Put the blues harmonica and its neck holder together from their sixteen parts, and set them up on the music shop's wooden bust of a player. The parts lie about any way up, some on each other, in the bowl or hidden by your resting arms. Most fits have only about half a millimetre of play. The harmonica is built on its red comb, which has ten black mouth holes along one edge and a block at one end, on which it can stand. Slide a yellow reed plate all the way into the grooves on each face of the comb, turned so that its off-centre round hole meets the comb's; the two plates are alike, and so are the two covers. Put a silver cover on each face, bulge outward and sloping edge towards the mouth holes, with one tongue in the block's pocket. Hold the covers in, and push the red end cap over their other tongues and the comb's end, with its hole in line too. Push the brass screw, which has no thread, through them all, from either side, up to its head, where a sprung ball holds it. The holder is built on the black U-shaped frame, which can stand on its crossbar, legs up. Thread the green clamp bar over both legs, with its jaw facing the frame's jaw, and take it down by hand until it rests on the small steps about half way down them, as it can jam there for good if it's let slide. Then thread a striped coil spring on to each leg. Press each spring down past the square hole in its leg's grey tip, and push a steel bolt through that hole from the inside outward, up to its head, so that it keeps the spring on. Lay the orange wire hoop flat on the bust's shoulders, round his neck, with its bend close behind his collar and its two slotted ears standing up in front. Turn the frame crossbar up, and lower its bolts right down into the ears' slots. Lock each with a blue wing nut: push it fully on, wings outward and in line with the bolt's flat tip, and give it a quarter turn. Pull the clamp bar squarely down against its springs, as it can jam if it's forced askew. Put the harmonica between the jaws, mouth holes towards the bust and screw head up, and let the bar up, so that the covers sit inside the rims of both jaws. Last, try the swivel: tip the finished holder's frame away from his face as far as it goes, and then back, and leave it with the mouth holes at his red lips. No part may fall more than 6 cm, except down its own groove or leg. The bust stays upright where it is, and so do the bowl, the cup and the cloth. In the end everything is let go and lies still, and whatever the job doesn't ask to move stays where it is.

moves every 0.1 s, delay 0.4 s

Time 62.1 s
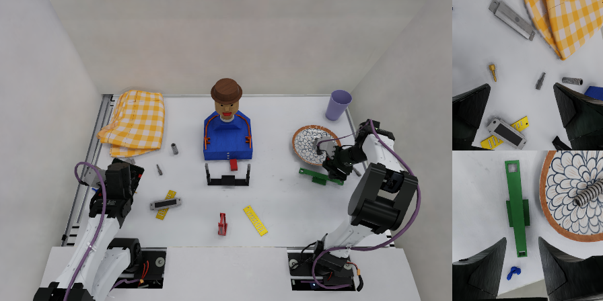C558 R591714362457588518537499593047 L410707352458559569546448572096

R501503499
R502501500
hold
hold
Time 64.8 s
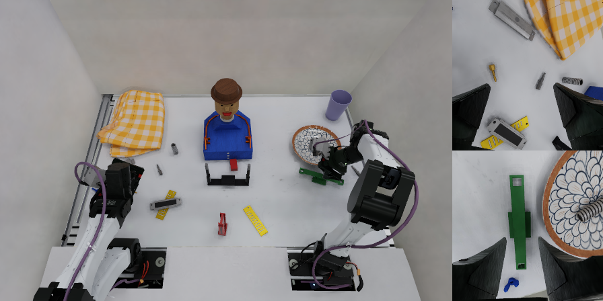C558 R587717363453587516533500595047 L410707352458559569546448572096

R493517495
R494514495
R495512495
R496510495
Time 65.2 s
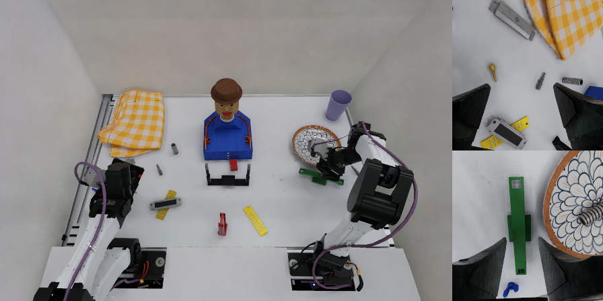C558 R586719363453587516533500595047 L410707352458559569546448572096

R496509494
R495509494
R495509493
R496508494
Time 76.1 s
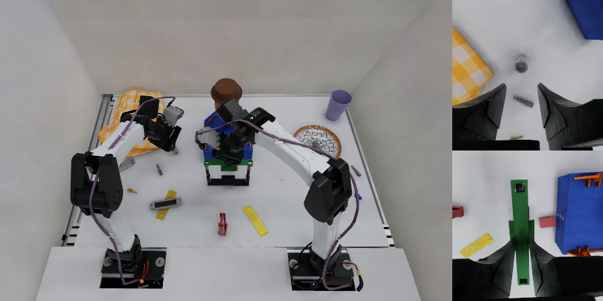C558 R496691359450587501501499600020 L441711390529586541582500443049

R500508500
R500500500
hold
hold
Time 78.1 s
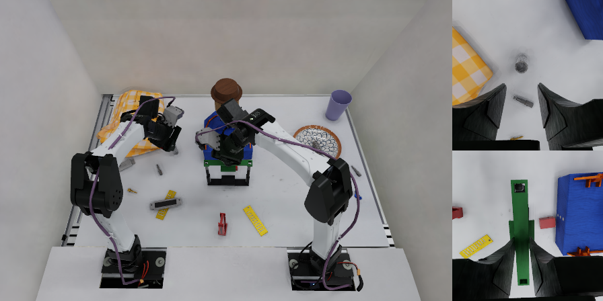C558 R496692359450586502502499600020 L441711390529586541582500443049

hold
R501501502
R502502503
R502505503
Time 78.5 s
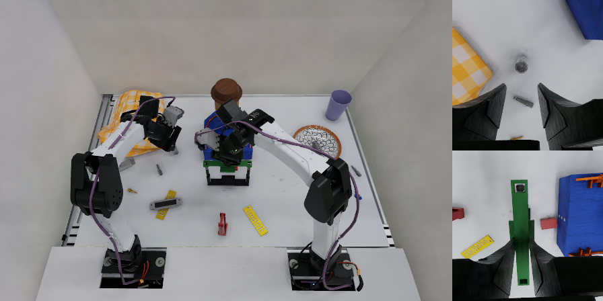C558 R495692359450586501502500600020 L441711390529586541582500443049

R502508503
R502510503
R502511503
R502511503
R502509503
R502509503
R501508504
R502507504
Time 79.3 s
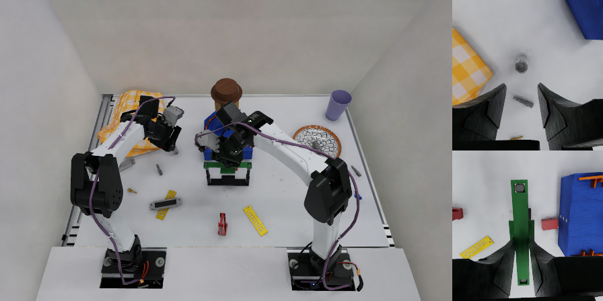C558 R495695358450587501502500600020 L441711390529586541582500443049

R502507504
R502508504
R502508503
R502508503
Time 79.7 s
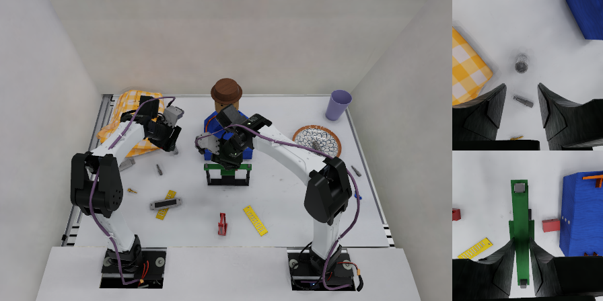C558 R495698358450587500502500600020 L441711390529586541582500443049

R502508503
R502507504
R502507504
R502507504
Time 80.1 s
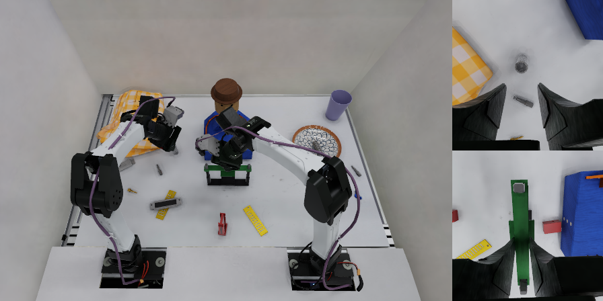C558 R495700358451587500502500600020 L441711390529586541582500443049

R502508503
R502509503
R502509503
R502508504
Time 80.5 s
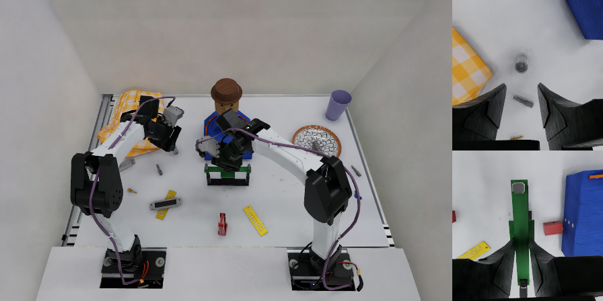C558 R495703358451587501502500600020 L441711390529586541582500443049

R502508504
R502509504
R502509504
R502510503
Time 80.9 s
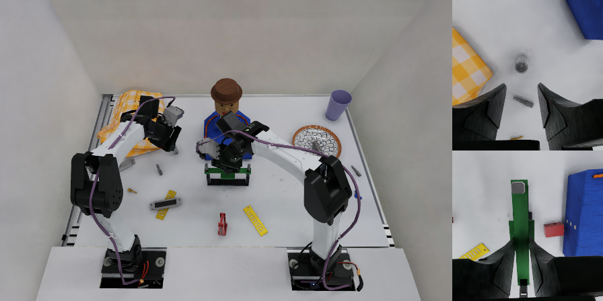C558 R495705358450587501502500600020 L441711390529586541582500443049

R502511503
R502511503
R502512504
R502512504
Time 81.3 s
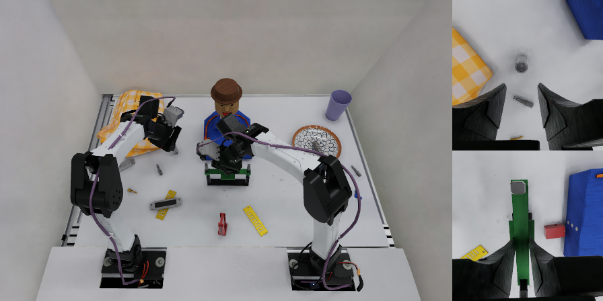C558 R495707359450587501502500600020 L441711390529586541582500443049

R502512504
R502512504
R502512504
R502511504
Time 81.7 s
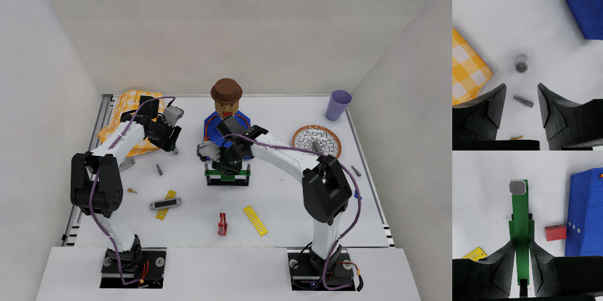C558 R495709359450587501502499600020 L441711390529586541582500443049

R503509504
R503507503
R503505503
R503504503
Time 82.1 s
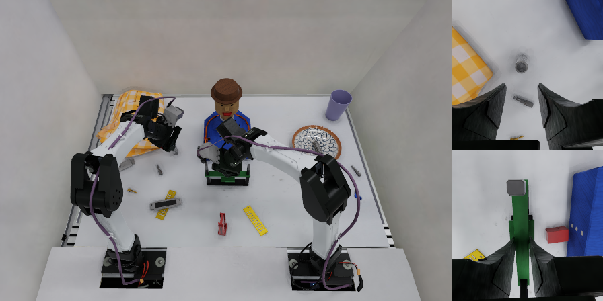C558 R495712359450587501502500600020 L441711390529586541582500443049

R503504503
R503504504
R502504503
R500500500
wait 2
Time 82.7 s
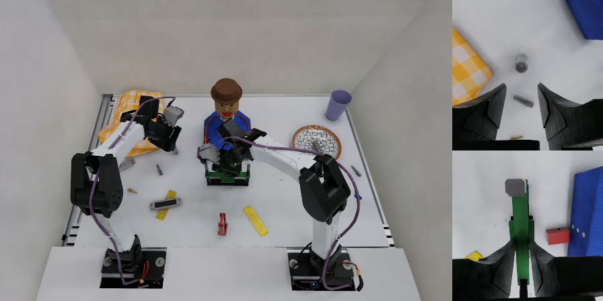C558 R495713359450587501502500600020 L441711390529586541582500443049

hold
R501500501500500500529
R501500501500500500528
R501500501500500500526
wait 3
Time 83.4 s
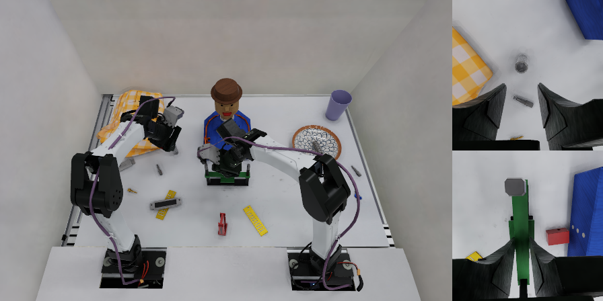C558 R495713359450587501502499600033 L441711390529586541582500443049

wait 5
L501507502500499500500
L502514504500497500500
L503521506500495500500
L504526507500494500500
L505528506499493501500
L505527506500493501500
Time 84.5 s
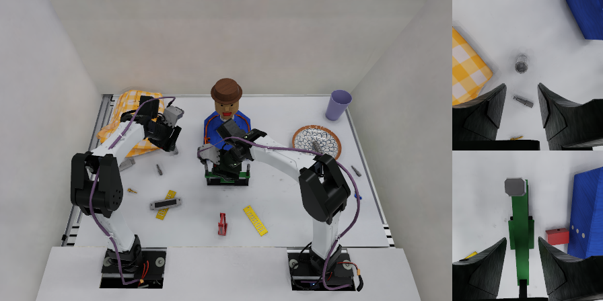C558 R495713359450586501502499600046 L441711390529586541582500443049

L504521506501494501500
L502516504501496500500
L501513504501497500500
L502512504
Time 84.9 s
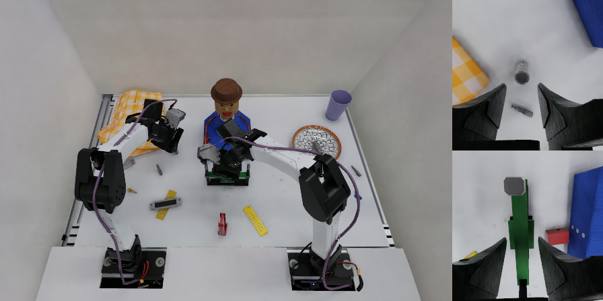C558 R495713359450587501502499600046 L442718392527587541584499446049

L502513502
L502514501
L502514500
L502514500
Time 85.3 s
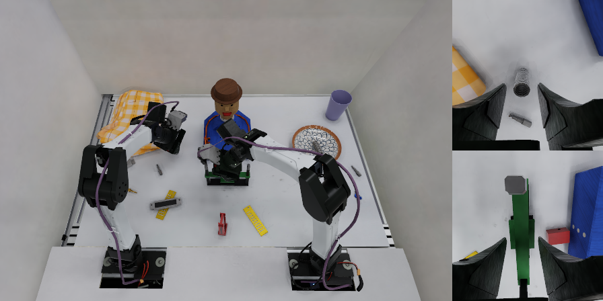C558 R495713359450587501502500600046 L443722394526587543586500449049

L502514500
L502514500
L502514500
L502514500
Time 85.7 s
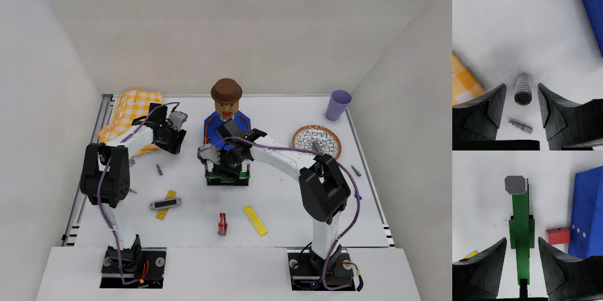C558 R495713359450587501502500600046 L443725395526587543586500449049

L502511499
L502509498
L502506497
L501506497
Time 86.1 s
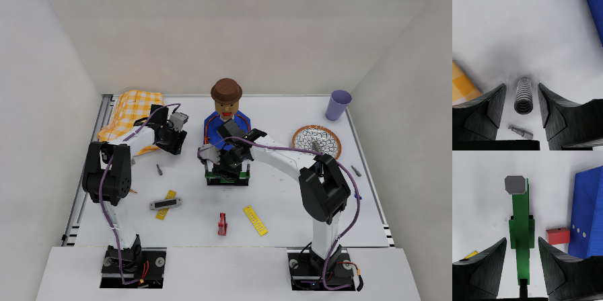C558 R495713359450587501502500600046 L443727396526587543586500449049

L501506496
L501506496
L501505496
L501502499
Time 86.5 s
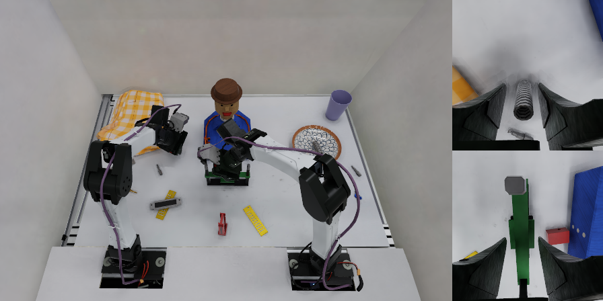C558 R495713359450587501502500600046 L444728396526586543586500449049

L500502499
L500502498
L500502498
L500502498500500500460
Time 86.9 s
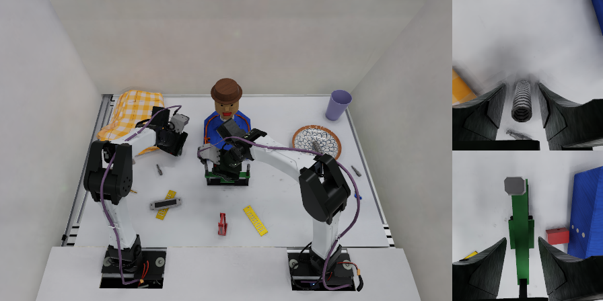C558 R495713359450587501502499600046 L444729396525587543587500450049

L500502498500500500460
L499501498500500501464
L496499497499500501482
L496499497499500501481
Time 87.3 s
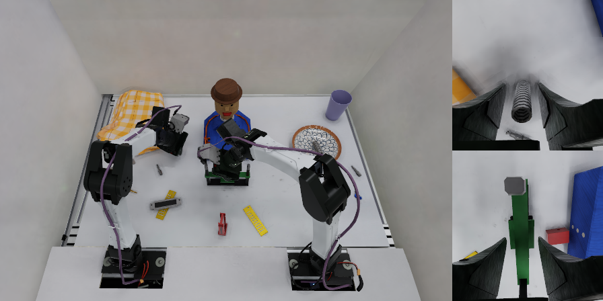C558 R495713359450587501502499600046 L444729396525586544587500450043

L497499497499500501481
L497499497
L497499497
L497499497
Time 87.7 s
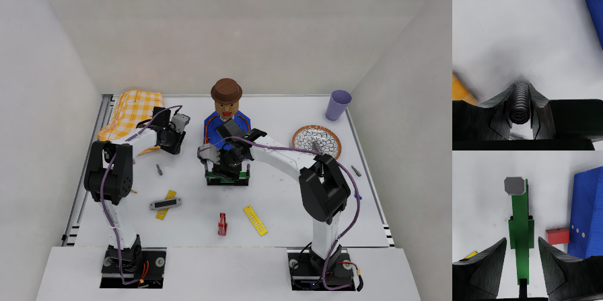C558 R495713359450587501502499600046 L445729396526586544587500450020

L497499497
L497499497
L497499497
L497499497
L497499497
L497499497
L497499497
L498499497
L499499497
L499499497
L500499498
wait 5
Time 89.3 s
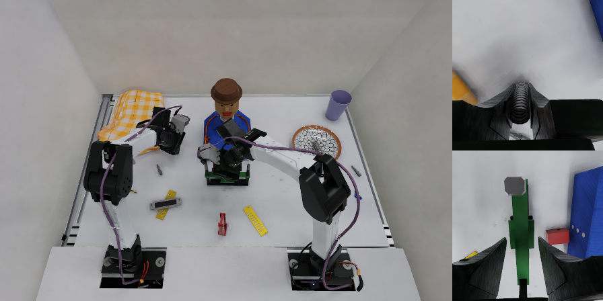C558 R495713359450587501502499600046 L444729395525587543587500450020

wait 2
R503487500 L500487501
R507475499 L500474501
R495456491510508493500 L516457495500510500490
R483442482519515486500 L534439494502521499490
R470440468533527486500 L551427492506531497490
R462441459543536490500 L564424484507539495490
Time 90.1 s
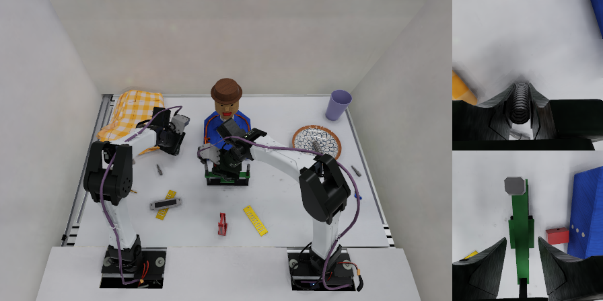C558 R495712359450587501502500600046 L444729394524588542587500450020

R469465456548545503500 L559436477505537494490
R474484464551551516500 L550447475503534495490
R486505470548549527500 L539456478502528495490
R493511472545545535500 L535459479503526494490
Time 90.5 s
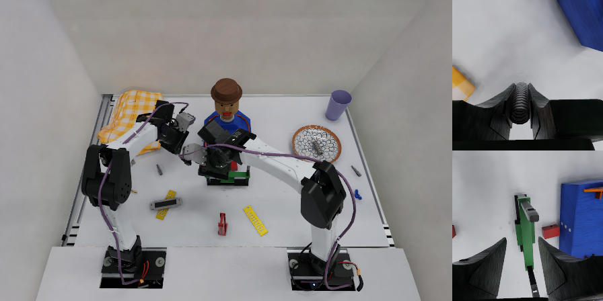C558 R485700352459589519508483598046 L450717389528590534577500436020

R498500489534534532500 L534458480504524493490
R499487504524525527500 L535456479505524492490
R500481514516518520500 L535456479505524491490
R506484515512514513500 L535458477505524491490
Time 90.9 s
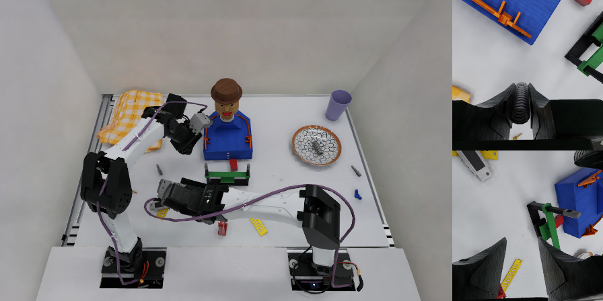C558 R474701332469572563535447578046 L463705380539590522553498415020

R510491511509510507500 L533463477505523491490
R511495509507508503500 L531467477505522491490
R511495507506507502500 L530470477505522490490
R507492506505505501500 L530471478505521489490
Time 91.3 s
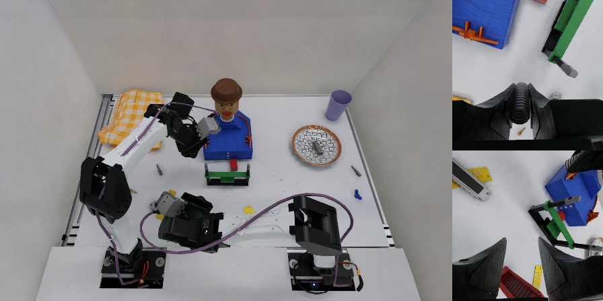C558 R471701328468551580558444559046 L470698371544589513534497406020

R506493504504503501500 L527479482505518489490
R504495502 L524488486504515490490
R503497501 L519492493504511491490
R500495500 L515495497502507492490
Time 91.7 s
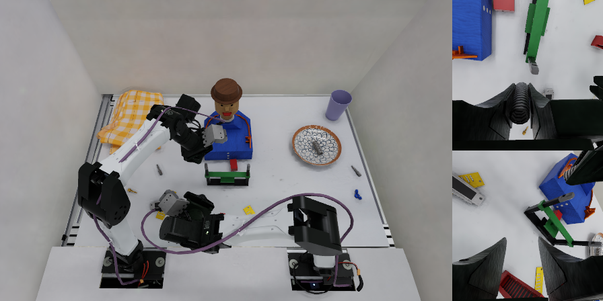C558 R473701330471546584564444553046 L475693362547588503515496401020

R500495500 L515494502502505493490
R500496500 L515491504503503492490
R499497500 L514491504503503493490
R499500499 L514491504502502493490
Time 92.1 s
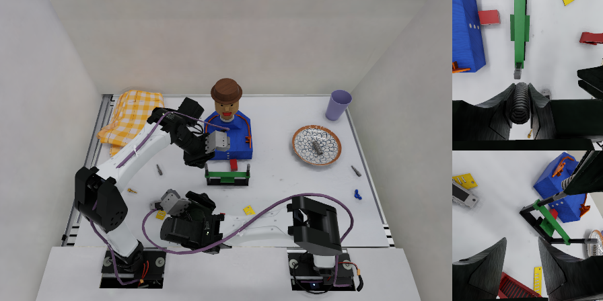C558 R474700331473544586565442550046 L478692357550586498502497400020

R499502499 L513492504502502493490
R499502499 L510493504502502495490
R499502499 L507494504502501496490
R499502499 L504495503
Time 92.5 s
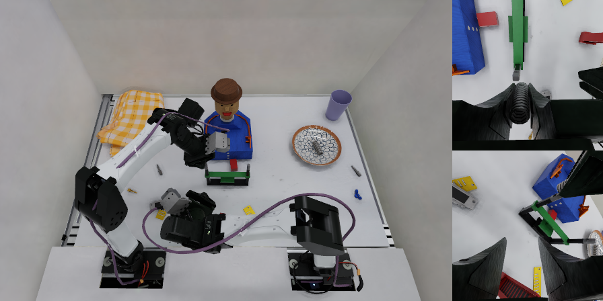C558 R474699331473543586566443549046 L479692357551586498500497400020

R499502499 L502496503
R499502500 L500497502
R499502499 L500497502
R499502499 L500498502
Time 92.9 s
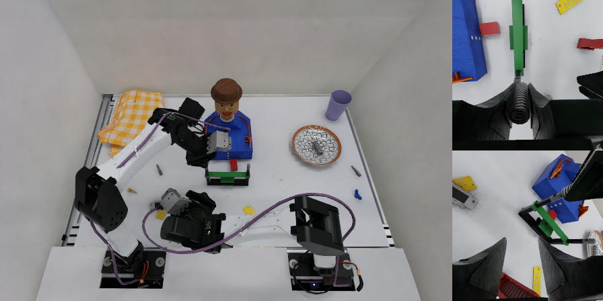C558 R474699331473543586565443549046 L482691357556583497498498400020

R499502499 L499498501
R499502499
R499502499
hold
hold
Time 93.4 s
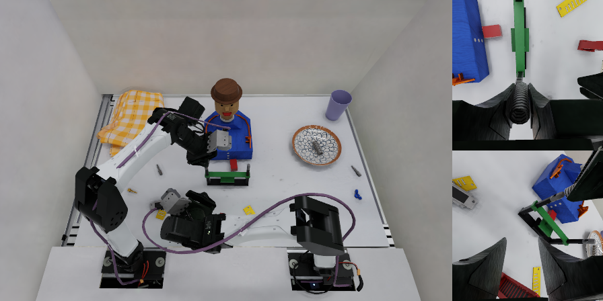C558 R474699331473543586565443549046 L482690358556582498498499400020

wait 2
L499502502
L498504504
L498506507
L498506507
L499506506
L499506506
L499506506
L499506505
L500506505
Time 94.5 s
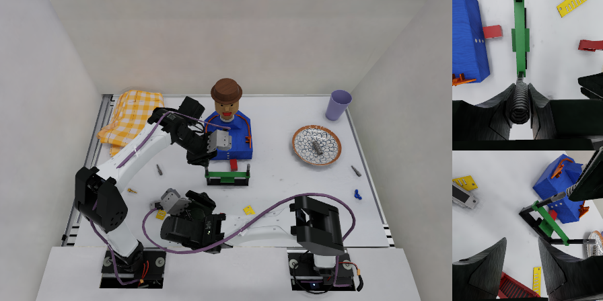C558 R474699330472544586565443550046 L482690358557582498498499400020

L500506504
L501506502
L500504501
hold
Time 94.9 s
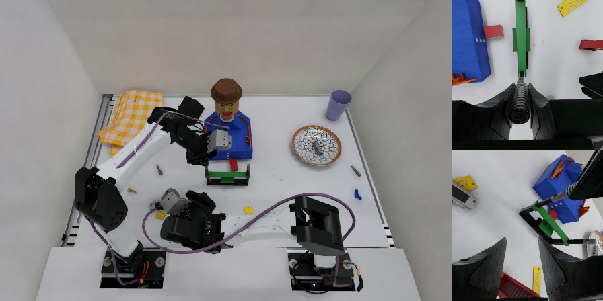C558 R474699330472544586565443550046 L482690358557582498498500400020

hold
hold
L501501498
L502501497
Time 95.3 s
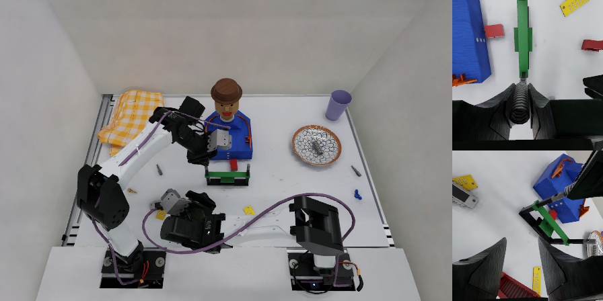C558 R474699330473544586565443550046 L482691359556583498498499400020

L502502498
L502503497
L501505497
L501507496
L500508496
L500510495
L499513494498500502490
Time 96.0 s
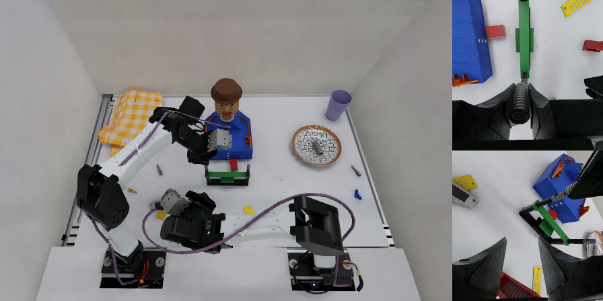C558 R474699330473544586565443550046 L482691360557582499498500400020

L498516493497500502490
L498518492497500502490
L497519492497499502490
L498516492497500502490
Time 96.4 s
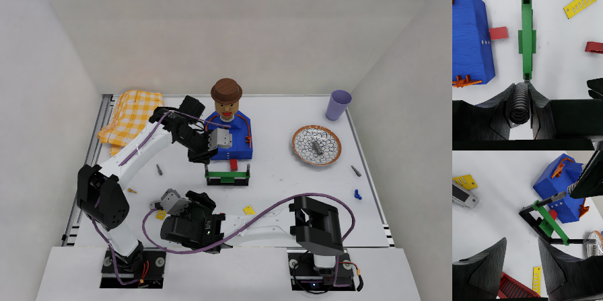C558 R474699330473544586565443550046 L483691361558582500498502400020

L500500500500500500490
L500500500
L500499499
L501500498
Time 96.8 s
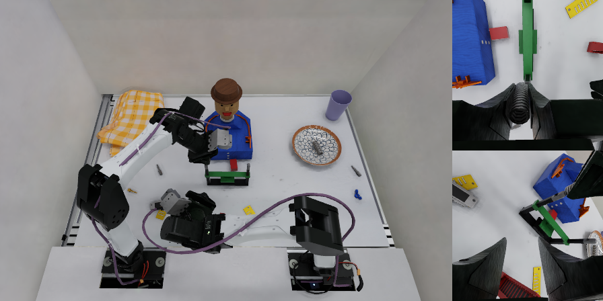C558 R474699330473544586565443550046 L483692361558582501498502400020

L500500497
L500500497
L500500497
L500499497
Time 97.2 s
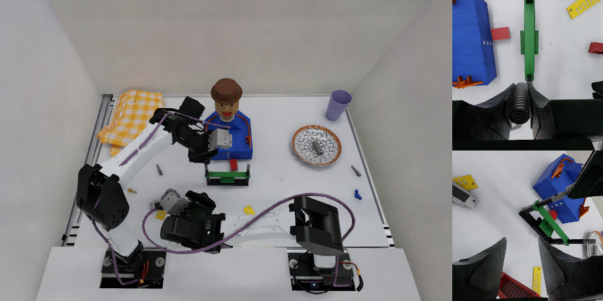C558 R474699330473544586565443550046 L483692362558581501498503400020

L500498497
L500499497
L499500498
L499501498
hold
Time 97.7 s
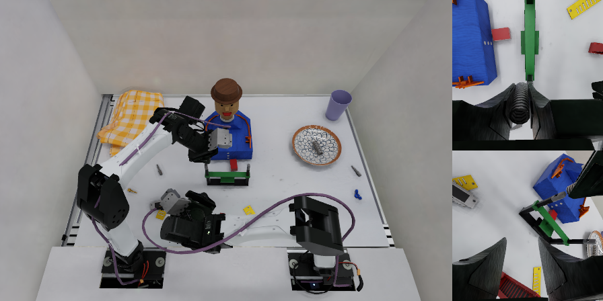C558 R474699330473544586565443550046 L483692362558581501498503400020

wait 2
L499501496
L498501493499500502490
L497502490498501503490
L497502488498501504490
L497502490498501504490
L498501493
L497500496
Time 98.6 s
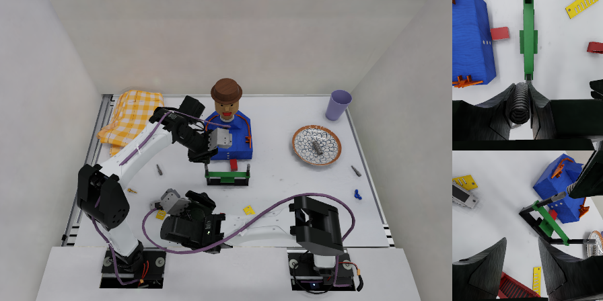C558 R474699330473544586565443550046 L483692361558582500498502400020

L497500498
L498500499
L498500500
hold
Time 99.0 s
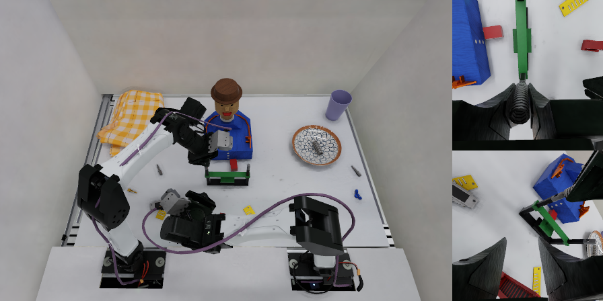C558 R474699330473544586565443550046 L483692359556583497497499400020

hold
hold
hold
hold
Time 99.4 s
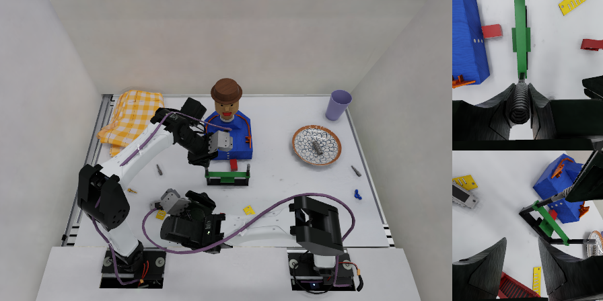C558 R474699330473544586565443550046 L482692359555583497497499400020

hold
L500498499
L500498499
hold
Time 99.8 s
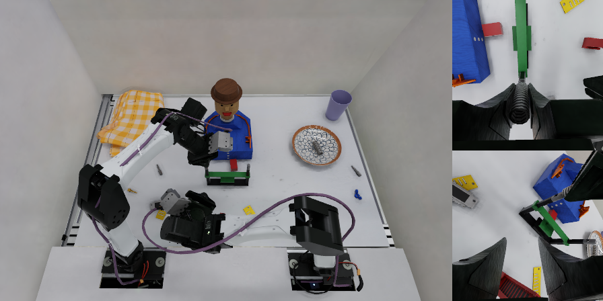C558 R474699330473544586565443550046 L482693359554584498497499400020

hold
L500498499
hold
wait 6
L501501500
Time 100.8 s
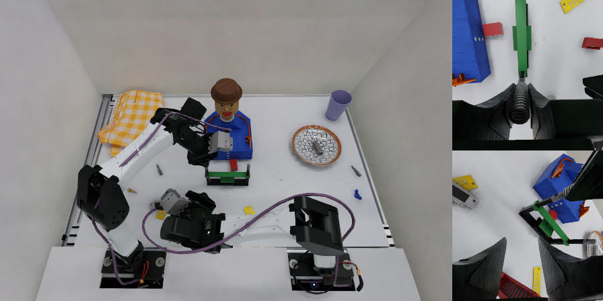C558 R474699330473544586565443550046 L482692359554584498497500400020

L501502501
L501503501
L501504501
L501505501
L501507501
L501508501
L501510501
L501511502
L501512502
L501514502
L501514502
L501510503
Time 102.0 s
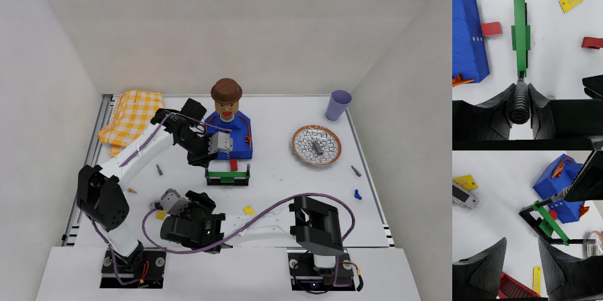C558 R474699330473544586565443550046 L482693358554584498497499400020

L502507503
L501506503
L501505502
L501506502
